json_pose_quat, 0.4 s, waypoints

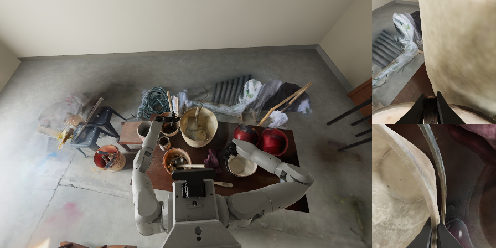R 400 -393 169, -13 -13 -98, 74 64 -18, 5. L 781 57 197, 24 -90 -38, -97 -26 1, 14. Camera 48 35 1450, 47 -3 -88, -7 -100 0
{"right": {"position": [0.400, -0.393, 0.169], "rotation": [0.029, -0.412, -0.906, 0.087], "gripper": 0.005}, "left": {"position": [0.781, 0.057, 0.197], "rotation": [0.342, 0.659, -0.504, 0.441], "gripper": 0.014}}

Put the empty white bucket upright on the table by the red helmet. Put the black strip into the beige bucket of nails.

{"right": {"position": [0.391, -0.395, 0.163], "rotation": [0.036, -0.411, -0.906, 0.091], "gripper": 0.000}, "left": {"position": [0.780, 0.054, 0.199], "rotation": [0.341, 0.658, -0.506, 0.440], "gripper": 0.000}}
